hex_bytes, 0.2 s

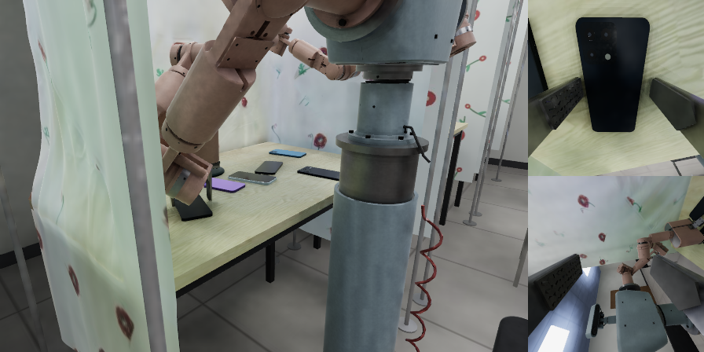R -63 -164 1048, -44 0 -90, 16 98 -8, 82. L -181 292 744, 0 100 1, 91 0 42, 82. Camera 315, 0 30 95, 100 0 0

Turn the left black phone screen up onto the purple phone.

80080080080080080000081081E82C8008047F7000
